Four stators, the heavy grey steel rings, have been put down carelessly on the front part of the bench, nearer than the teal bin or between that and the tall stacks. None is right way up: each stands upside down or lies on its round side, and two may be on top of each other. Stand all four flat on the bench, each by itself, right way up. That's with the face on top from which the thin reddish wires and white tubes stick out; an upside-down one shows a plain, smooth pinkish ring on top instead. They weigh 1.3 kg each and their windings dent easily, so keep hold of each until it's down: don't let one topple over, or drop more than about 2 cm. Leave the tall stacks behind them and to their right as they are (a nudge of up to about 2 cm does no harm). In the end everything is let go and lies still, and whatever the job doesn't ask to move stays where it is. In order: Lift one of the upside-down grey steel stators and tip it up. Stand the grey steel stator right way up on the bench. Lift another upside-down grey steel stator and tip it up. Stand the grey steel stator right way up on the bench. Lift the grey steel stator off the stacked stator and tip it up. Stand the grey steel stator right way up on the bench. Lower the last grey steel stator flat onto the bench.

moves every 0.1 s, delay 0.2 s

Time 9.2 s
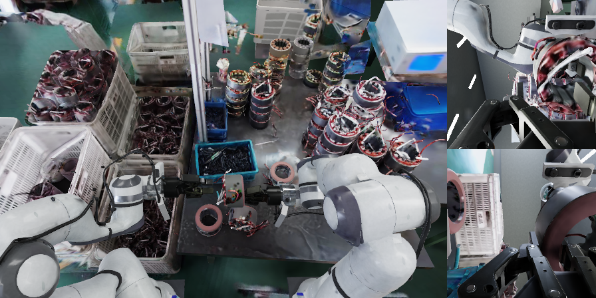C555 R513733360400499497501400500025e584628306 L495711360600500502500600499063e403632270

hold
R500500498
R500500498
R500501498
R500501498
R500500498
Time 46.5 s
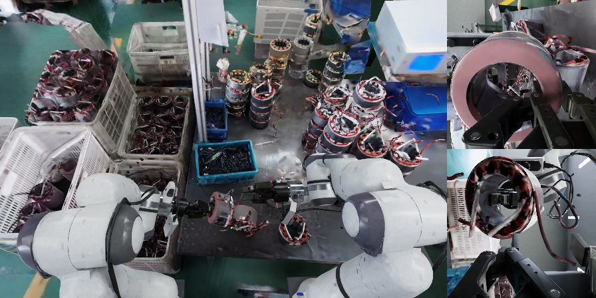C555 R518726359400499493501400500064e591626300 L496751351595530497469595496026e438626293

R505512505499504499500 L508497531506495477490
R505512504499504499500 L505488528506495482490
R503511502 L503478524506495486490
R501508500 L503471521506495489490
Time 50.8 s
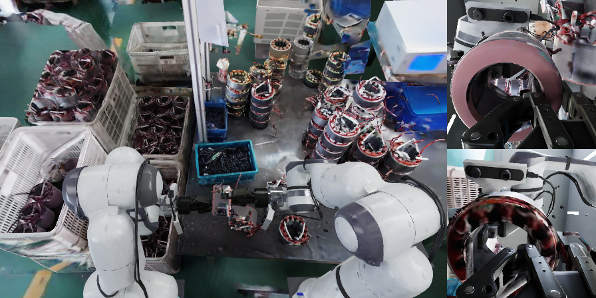C555 R500729356400500500500400493027e586626299 L500752360600499502501600499025e439638323

R497501502502498500475
R497501502501498500475
R497501501
R498501501
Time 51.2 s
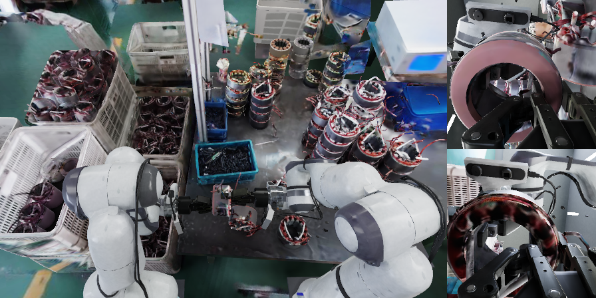C555 R500729357400500500500400491025e586626299 L501752360600499502501600499025e439638323

R498501501 L499501499
R498501500 L500501498
L500501498
L501501497
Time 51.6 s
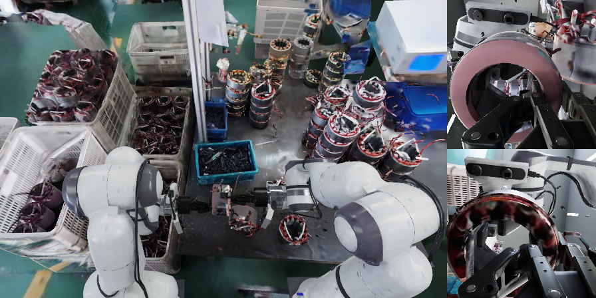C555 R499729357400500500500400491025e586626299 L500752361600500502500600499025e439638323

L501501497
L502501497
L502501497
L502501497
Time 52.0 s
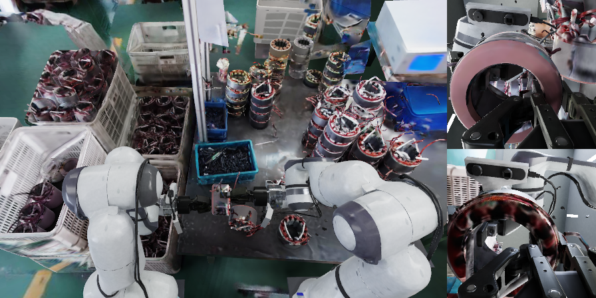C555 R499729357400500499500400490025e585626300 L500753361600500502500600499025e439638323

L502500497
L502500497
L502499498
L500499498501500500540
L499499498501500500540
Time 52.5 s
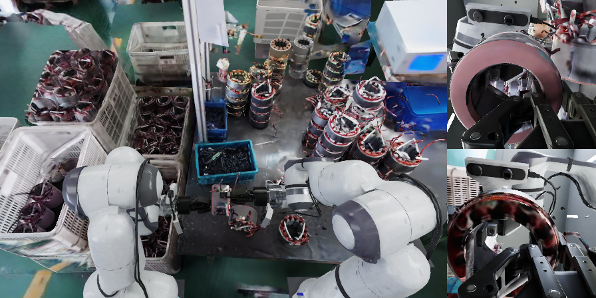C555 R499729357400500498500400491024e585626300 L500753361600500502500600499025e439638323

L499499498501500500540
R500497500 L498502499501500501540
R499493500 L495504501501499502532
R499489501 L492506502501498503520
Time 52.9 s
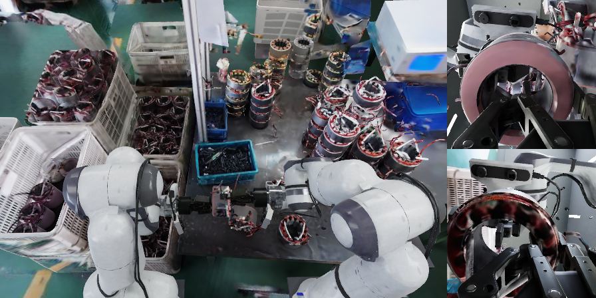C555 R499731357400501498499400492024e585627301 L501751360600497501503600499054e440638323

R499486503502501503490 L491509502501498504507
R499484504503501503490 L491511501500498504500
R500484504502501503490 L492511500500499504500
R500485502502501503490 L495509499
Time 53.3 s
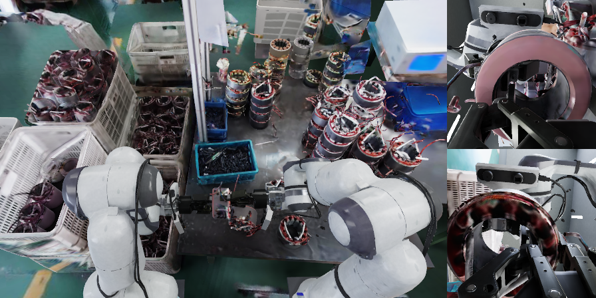C555 R499733356400502497498400493024e584627302 L501750360600497501503600500080e440638322

R503485500501501503490 L493508497
R506486500 L489508497
R511485499 L479507496
R516484499 L469507495
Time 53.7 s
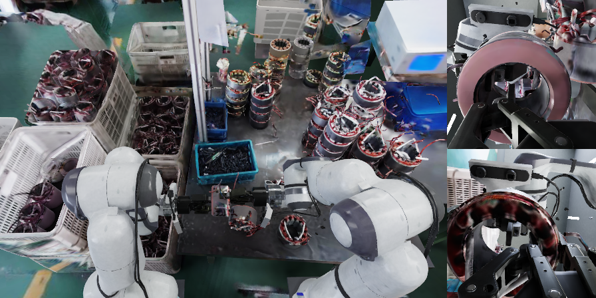C555 R499730357400501497500400490024e585627301 L500752361600500503500600500080e439638322

R520476498 L461497494
R522467498497501499490 L456487495
R523461503497502496490 L462475496500502497500
R523459509498502492490 L468466498500502498500
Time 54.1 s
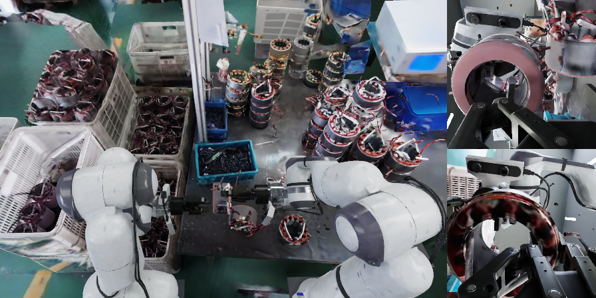C555 R501725358400499497501401488024e587625297 L491753360600502503498600500080e436638322

R528470520499502484490 L479464500499503498500
R533481529499503479490 L488465499498503499500
R539499543499503472490 L495473498497503499500
R542512554500504468490 L499482495497503499500
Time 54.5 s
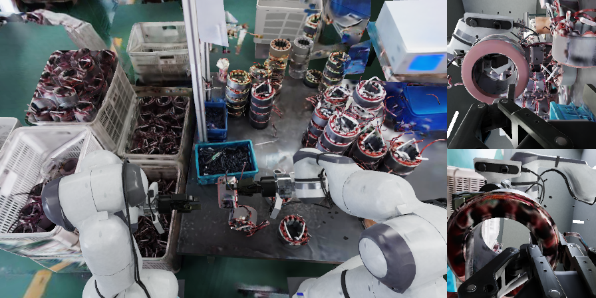C555 R505717359400506496495401489024e594624286 L482748360600500505499600502080e432636318

R543523563500504465490 L500490494496503499500
R541528567500504464490 L499495494496502499500
R539531569500503464490 L499497495496502499500
R538533571500503463490 L498497496496502499500
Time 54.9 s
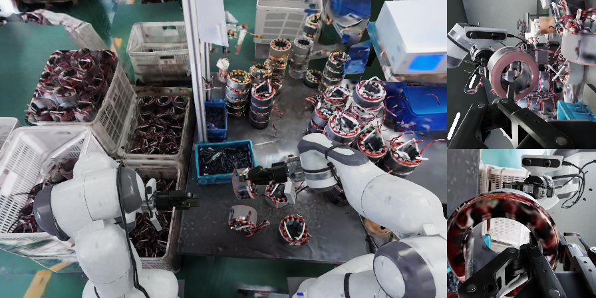C555 R518718369406535497466407488024e598624277 L481742361600500504500600503080e432632312

R537536574500503463490 L498496497497502499500
R537539576500503463490 L498496499
R537539577500503463490 L499496500
R537539578501503463490 L499497501
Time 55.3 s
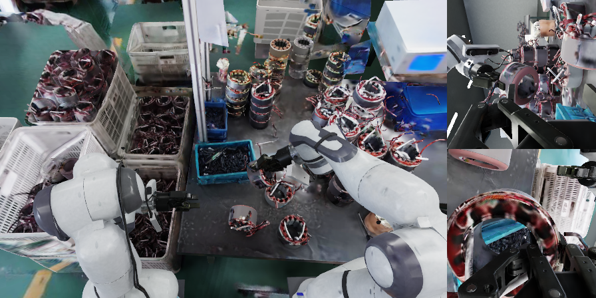C555 R534726385429570498430429488024e595624282 L481742359600500503500600500080e432632312

R537539579502502464490 L500498502
R536538579502502464490 L500499502
R533539575502501466490
R529541572503501468490
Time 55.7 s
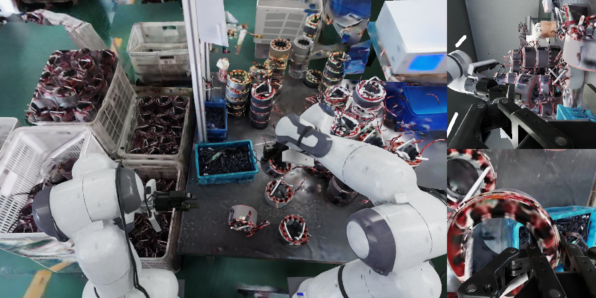C555 R548735401460592498409460490024e590625295 L481741359600499502501600500080e431632312

R521544562503500475490
R514547553503499480490
R504550540502498486490
R499552530502498491490
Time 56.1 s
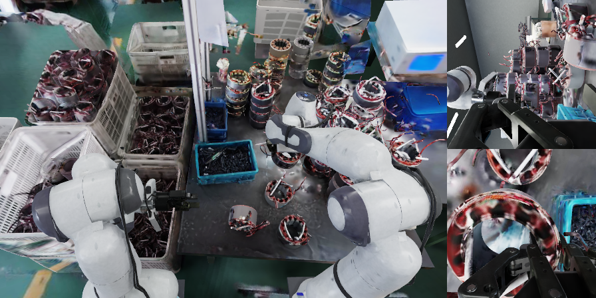C555 R559742414487599498401487492024e586628307 L481741359600500502500600500080e431632312

R495553522502498494490
R494554517502498496490
R494550515502498496490
R493546513502497497490
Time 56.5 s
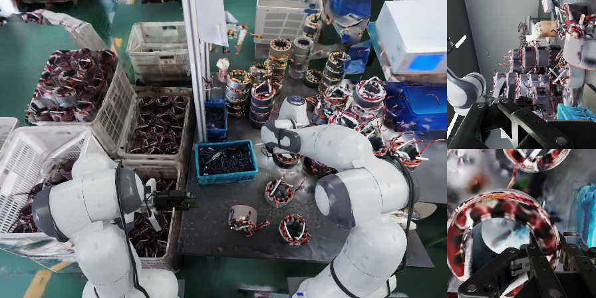C555 R562756420496600497400496492024e582634318 L480741360600500502500600500080e431632312

R492539512502497497490
R492532511502497498490
R492523510502497498490
R492517510502498499490
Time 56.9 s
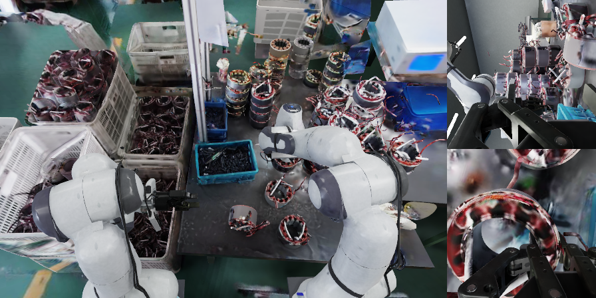C555 R563765421498600497400498492024e580637323 L480741360600500502500600500080e431632312

R492514510502498499490
R492513510502498499490
R493513510502498499490
R493513509502498499490
R493513508502498499490
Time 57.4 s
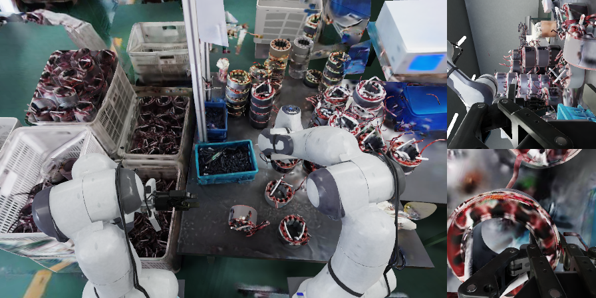C555 R562767421498600497400498492024e579638324 L480741360600500502500600500080e431632312

R495511506
R498507504
R501503503
R503498501
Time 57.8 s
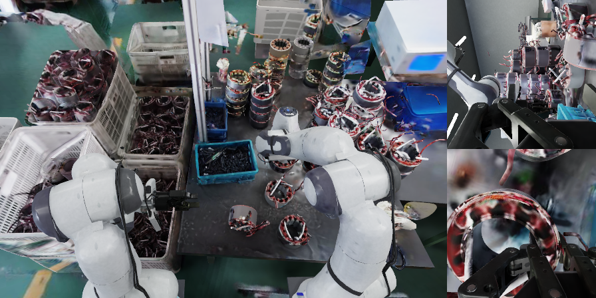C555 R560771423498600499400498491024e578639326 L480741360600500502500600500080e431632312

R503496500
R503495498
R503496497
R503497497
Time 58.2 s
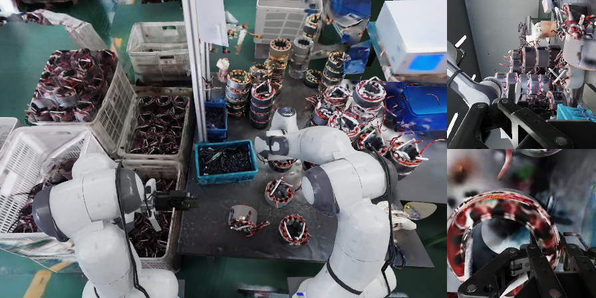C555 R560772424499600499401499490024e578640327 L481741359600500502500600500080e431632312

R503497496
R502497496
R501497496
R501497496
R501498495
